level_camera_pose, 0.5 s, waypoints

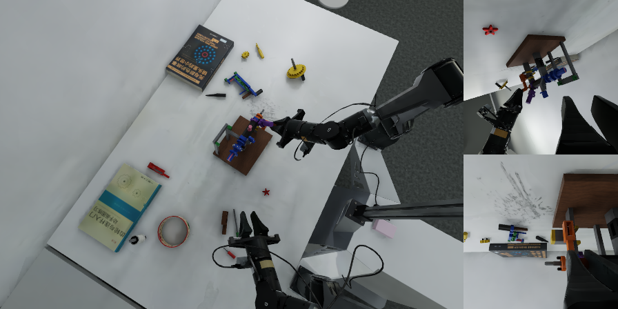R 146 755 300, -59 70 40, -55 1 -84, 12. L 46 697 0, -20 47 86, -93 -36 -2, 26. Camera 876, 0 97 26, 100 0 0
R537689325441570540445501416012 L512674250480547586407464498026

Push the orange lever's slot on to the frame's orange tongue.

R535689326441570540445501417000 L511674250480547586407464497026
